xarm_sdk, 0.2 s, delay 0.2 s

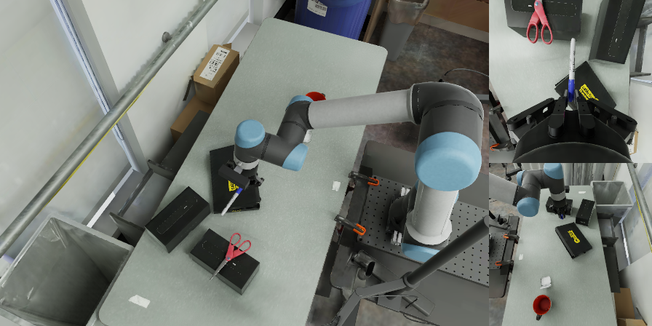R 560 133 168, 6 0 -100, 98 -21 6, 13. Camera 355 701 1291, 17 -49 -86, -94 -34 0
arm.set_servo_cartesian([559.9, 133.4, 168.4, 176.8, -0.9, 77.8])
arm.set_gripper_position(132)

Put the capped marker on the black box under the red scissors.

arm.set_servo_cartesian([586.6, 278.8, 141.5, 179.9, -10.3, 70.6])
arm.set_gripper_position(1)
